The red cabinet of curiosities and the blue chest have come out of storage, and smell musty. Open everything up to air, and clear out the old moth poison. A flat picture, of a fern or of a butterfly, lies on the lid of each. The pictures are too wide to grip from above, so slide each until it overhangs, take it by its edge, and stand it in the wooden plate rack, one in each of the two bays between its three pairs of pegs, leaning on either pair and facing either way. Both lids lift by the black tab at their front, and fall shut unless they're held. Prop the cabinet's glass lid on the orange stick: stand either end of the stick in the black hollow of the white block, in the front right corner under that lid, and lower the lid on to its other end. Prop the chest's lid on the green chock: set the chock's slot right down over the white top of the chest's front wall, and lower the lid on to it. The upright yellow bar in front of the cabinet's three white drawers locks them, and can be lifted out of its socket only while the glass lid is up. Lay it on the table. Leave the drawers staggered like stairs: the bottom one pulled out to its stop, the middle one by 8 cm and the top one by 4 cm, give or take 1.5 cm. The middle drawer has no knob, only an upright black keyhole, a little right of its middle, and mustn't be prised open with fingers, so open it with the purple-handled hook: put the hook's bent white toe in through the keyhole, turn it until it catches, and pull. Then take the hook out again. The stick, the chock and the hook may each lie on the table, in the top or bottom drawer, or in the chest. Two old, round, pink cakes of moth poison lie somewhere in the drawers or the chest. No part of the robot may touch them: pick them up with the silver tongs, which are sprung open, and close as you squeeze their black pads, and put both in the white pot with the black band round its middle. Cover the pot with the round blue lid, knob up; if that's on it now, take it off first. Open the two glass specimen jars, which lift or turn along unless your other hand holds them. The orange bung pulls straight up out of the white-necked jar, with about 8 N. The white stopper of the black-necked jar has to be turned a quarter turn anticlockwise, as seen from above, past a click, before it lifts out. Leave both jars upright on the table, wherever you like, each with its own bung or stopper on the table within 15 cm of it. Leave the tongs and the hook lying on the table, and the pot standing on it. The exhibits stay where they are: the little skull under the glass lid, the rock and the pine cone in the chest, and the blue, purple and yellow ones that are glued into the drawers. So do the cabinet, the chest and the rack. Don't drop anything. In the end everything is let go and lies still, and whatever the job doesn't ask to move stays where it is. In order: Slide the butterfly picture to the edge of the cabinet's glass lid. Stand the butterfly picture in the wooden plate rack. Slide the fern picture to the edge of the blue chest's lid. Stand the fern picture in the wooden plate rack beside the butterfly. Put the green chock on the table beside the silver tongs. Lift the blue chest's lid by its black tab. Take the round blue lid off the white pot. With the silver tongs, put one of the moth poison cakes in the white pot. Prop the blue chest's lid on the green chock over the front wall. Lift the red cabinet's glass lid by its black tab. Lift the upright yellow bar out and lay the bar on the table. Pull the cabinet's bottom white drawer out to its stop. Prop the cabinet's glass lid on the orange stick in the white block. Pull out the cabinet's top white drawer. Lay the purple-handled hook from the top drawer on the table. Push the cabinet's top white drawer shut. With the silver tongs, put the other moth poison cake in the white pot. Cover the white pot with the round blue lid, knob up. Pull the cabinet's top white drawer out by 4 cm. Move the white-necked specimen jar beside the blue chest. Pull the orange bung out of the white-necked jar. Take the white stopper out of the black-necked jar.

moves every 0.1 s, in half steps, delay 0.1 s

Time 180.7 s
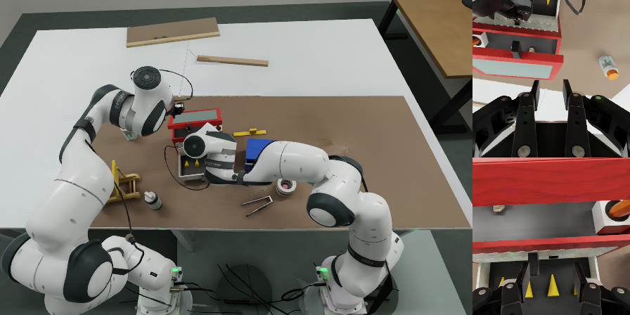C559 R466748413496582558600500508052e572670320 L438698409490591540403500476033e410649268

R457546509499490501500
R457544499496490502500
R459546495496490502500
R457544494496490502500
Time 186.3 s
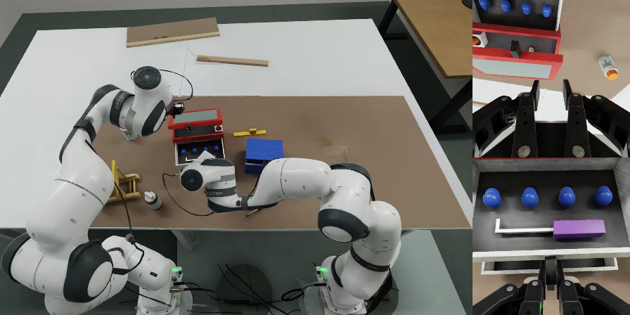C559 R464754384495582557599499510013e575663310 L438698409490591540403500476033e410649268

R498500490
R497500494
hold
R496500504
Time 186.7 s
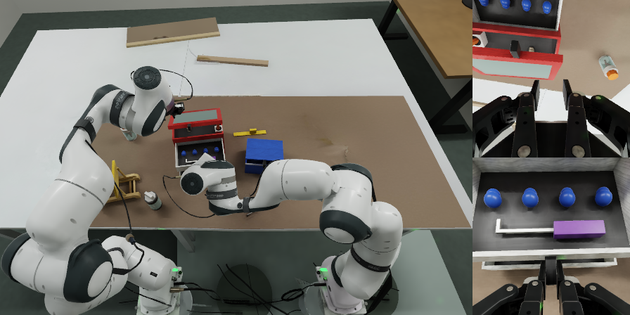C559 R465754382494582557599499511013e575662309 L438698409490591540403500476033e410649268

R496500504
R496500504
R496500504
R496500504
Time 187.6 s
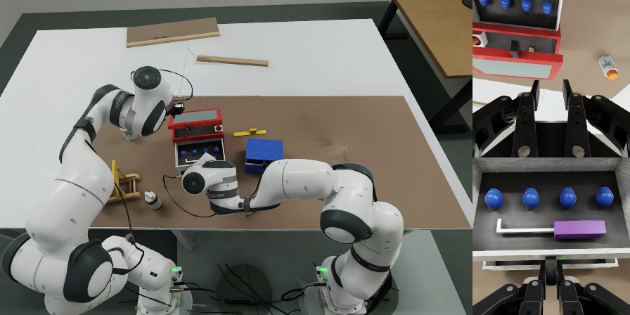C559 R465754383493582557599500512013e576662309 L438698409490591540403500476033e410649268

R497500500500498500522
R497500500500498500522
R501502501499500499512
R504502504
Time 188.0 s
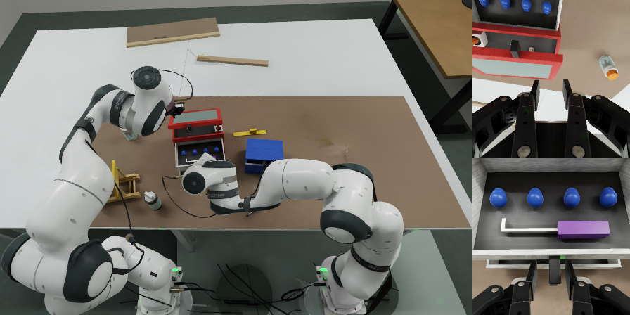C559 R464754383492582557599501513035e576662309 L438698409490591540403500476033e410649268

R504502504
R504502501
hold
hold
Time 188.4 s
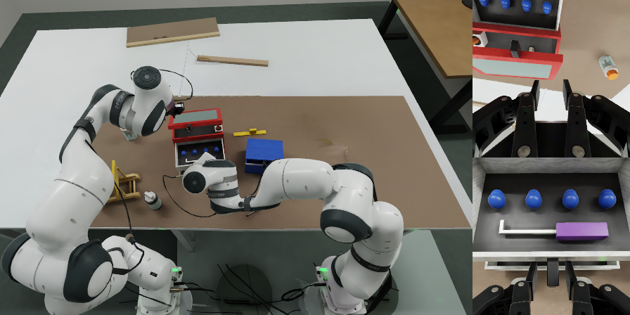C559 R464754383492582557599501513035e576662309 L438698409490591540403500476033e410649268

hold
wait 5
R505478491
R512456484500500497500
R530430479498498496500
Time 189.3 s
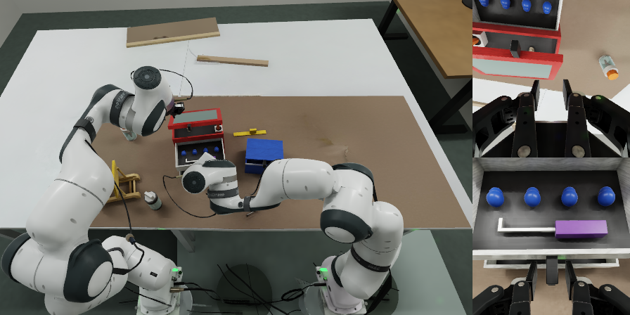C559 R464753382493582556599500513035e577661308 L438698409490591540403500476033e410649268

R550408475498496496500
R585404477493490496500
R616410479490486496500
R644420484487484494500
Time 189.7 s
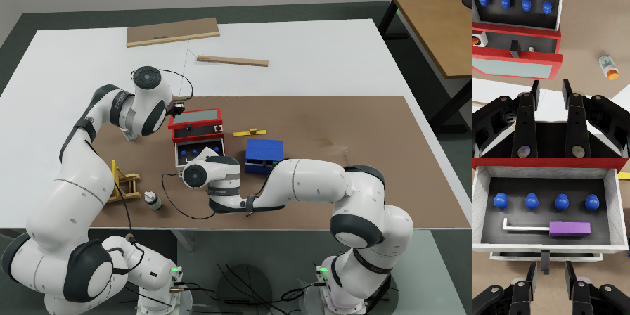C559 R471741379493585551599498516035e584656303 L438698409490591540403500476033e410649268

R655424487485482492500
R656428485485482492500
R658428486484482494500
R658430489483484492500
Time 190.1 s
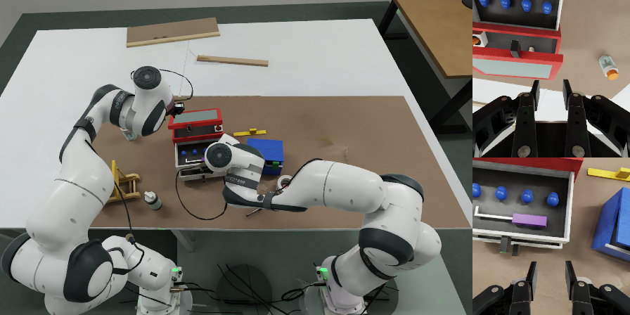C559 R490731378493591541596496526035e597650292 L438698409490591540403500476033e410649268

R658428492483484492500
R654428494481484494500
R650428495480484495500
R647428498480484495500 L506516484499484504491
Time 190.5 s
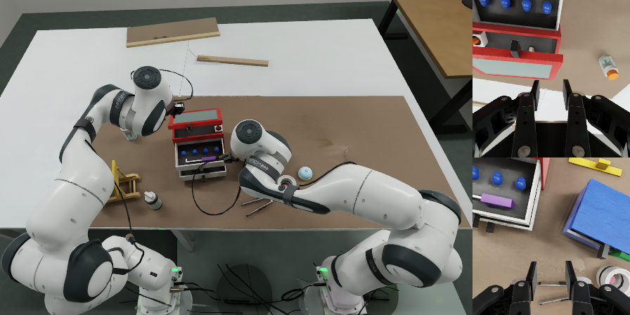C559 R511720378494595529593495535035e608648282 L438698409490591540403500476033e410649268

R646426500480486495500 L513532468500470508491
R643426500479486497500 L526552456501452511492
R642424501479486497500 L534570450502440515500
R636424504479486497500 L540578453501432517500
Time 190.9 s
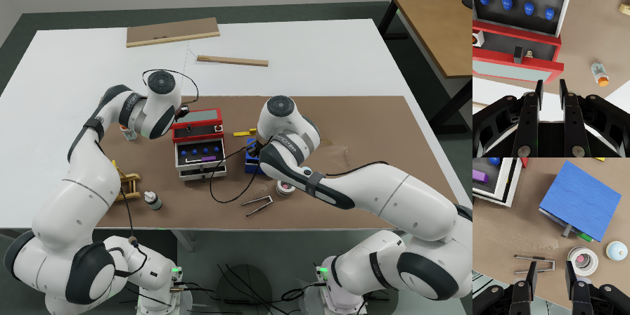C559 R532710377496599517590497544035e615648276 L443703404479591537410497457025e413649269

R632424506479486497500 L545582460501428520500
R615436507481488497500 L551584471500426521500
R598446508484492497500 L556584480500424521500
R571464508491498498500 L566582492500422521500
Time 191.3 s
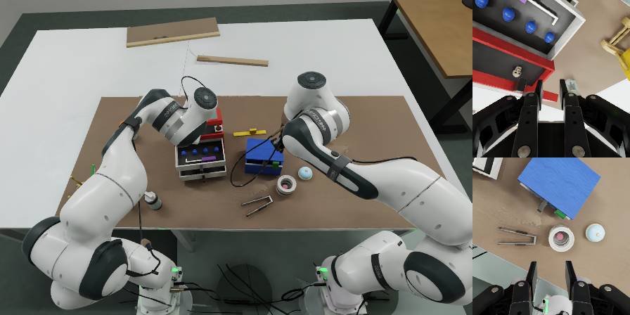C559 R550701377498600505586499552035e619649274 L452715397458587526432489428025e421648277

R553476507494500497500 L574582502500422521500
R536484508497504500500 L581584511500422521500
R532486510 L589584518497422521500
R525488512501506501500 L595584524497422519500
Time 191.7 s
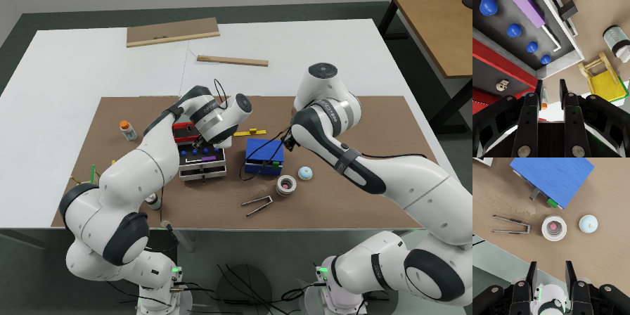C559 R555699376499600502585500553035e619649274 L464727395442581508467485407025e431651297

R522488512501506501500 L602582527495422517500
R519490512503506503500 L586578521497432519500
R518490510503506503500 L570576509498442517500
R518490510503506503500 L544552502496462510500
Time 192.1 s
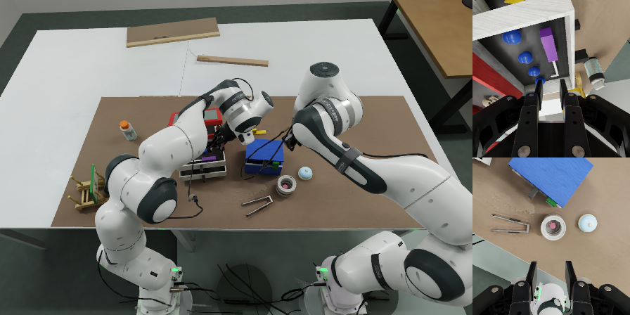C559 R556699376499600502585500553035e619649274 L476740397435575488502486401025e442660319

R518490510501506501500 L525526499494478503500
R515492511 L511500497496488499500
R510494507 L504488496496492496500
R504498504 L501488493496494496500
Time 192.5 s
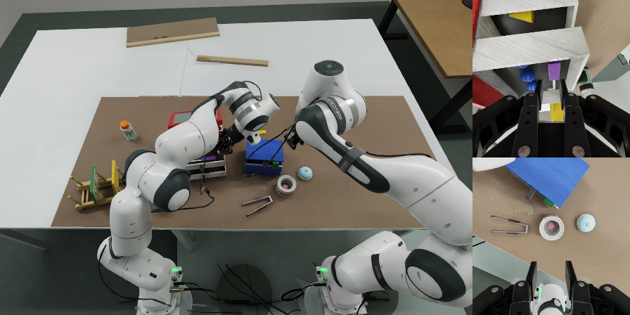C559 R558698377497600502586501552035e620649273 L479744398433572483511487401025e447667327

L501492490493496496500
L501498490494498497500
L500502494
L498502496
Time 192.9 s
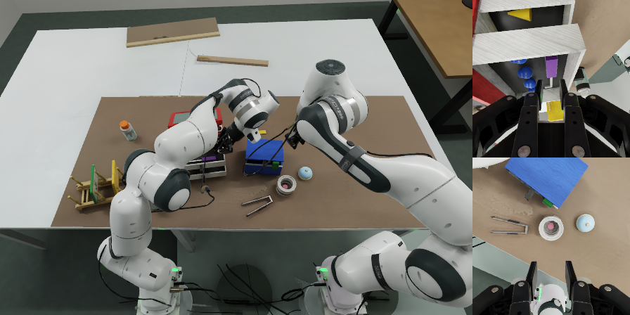C559 R558698378497600502586501551035e620649273 L479743397435573480513485402025e447667327

hold
hold
hold
hold
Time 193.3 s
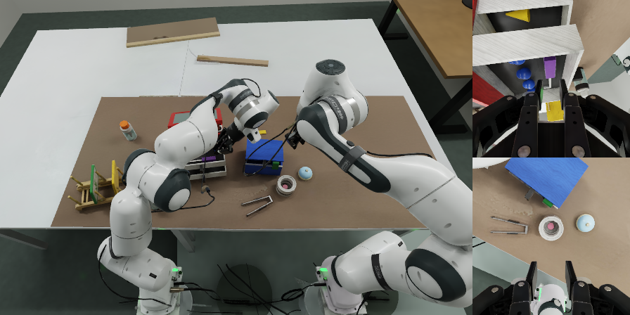C559 R558698378497600502586501551035e620649273 L479743397435573480513484402025e447667327

hold
hold
L493514496
L486526495501500499500
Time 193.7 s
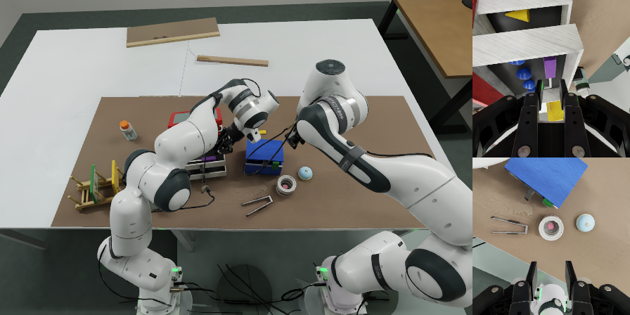C559 R558698378498600503586501551035e620649273 L479743397435573479512483402025e447667327

L481536494
L481544494
L480544495506500497500
L478544494507500495500
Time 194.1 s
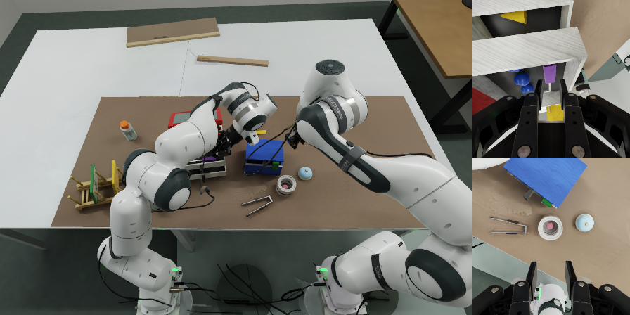C559 R558698378498600503586500551035e620649273 L477748396434572479512482402025e447667327

L481540494506500497500
L483536495506498497500
L487524496506498497500
L493514499507498495500
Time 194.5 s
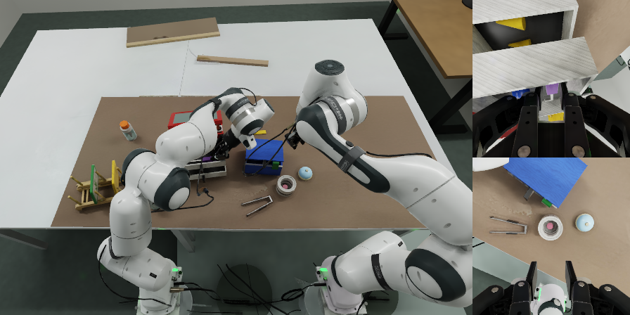C559 R558698378498600503586500551035e620649274 L474753395433571478512481403025e446667327

L496508499507498495500
L497506500507498495500
L499504499507498495500
L499504499507498495500
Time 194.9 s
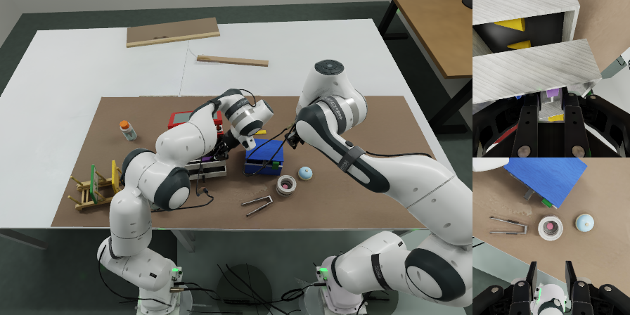C559 R558698378498600503586500551035e620649274 L474754395434571478511481403025e446666327

L499502499507498495500
L497500497506498497500
hold
hold
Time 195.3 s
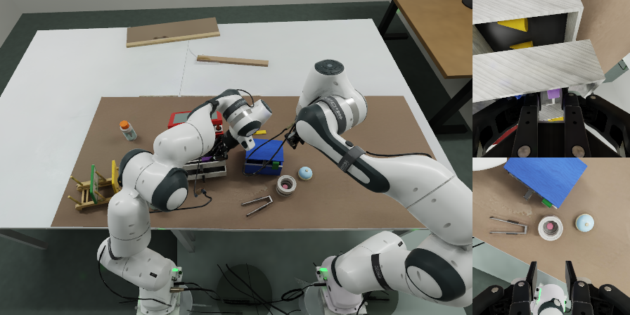C559 R558698378498600503586500551035e620649274 L474754395435573480512484402025e445665326

hold
L503502500
L504502501
L503502503
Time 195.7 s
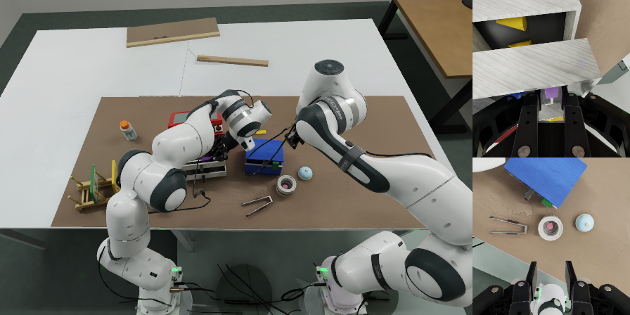C559 R558698378498600503586500551035e620649274 L474754395435573480512484402025e444665325

L502502504499500501475
L502502504499500501475
L502502504499500501476
L502502504499500501481
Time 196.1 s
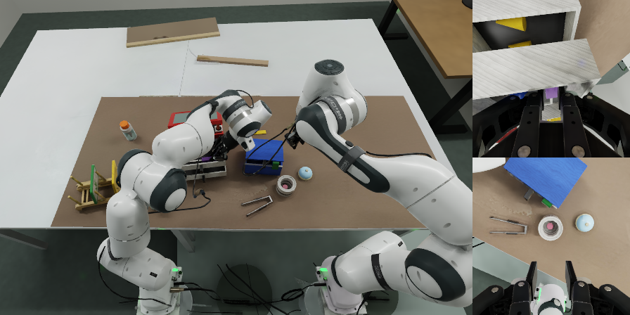C559 R558698378498600503586500551035e620649274 L474754395435573480512484402019e445665325

L502502504499500501481
L502502504499500501481
L502502504
L502502504
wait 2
L501482501
L501464501
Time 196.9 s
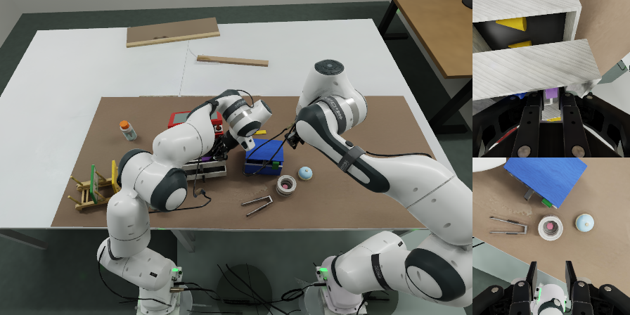C559 R558698378498600503586500551035e620649274 L474754395435573479513483402019e445665326

L501446501
L500430497
L498424496
L498420493
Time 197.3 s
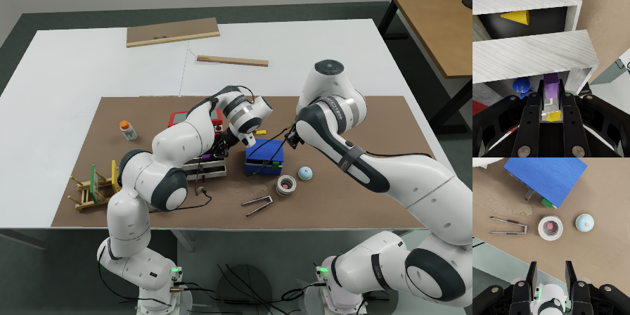C559 R558698378498600503586500551035e620649274 L475749396435573479514484402019e445665326

L495436490
L494454489
L492468488
L492476488
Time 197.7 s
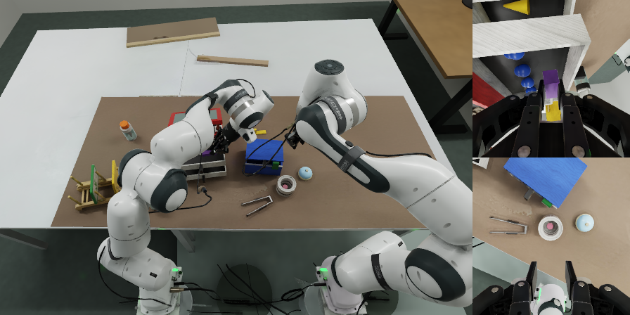C559 R558698378498600503586500551035e620649274 L475743397435573479514484402019e445665325

L492478488
L491478489
L492480490
L493484493
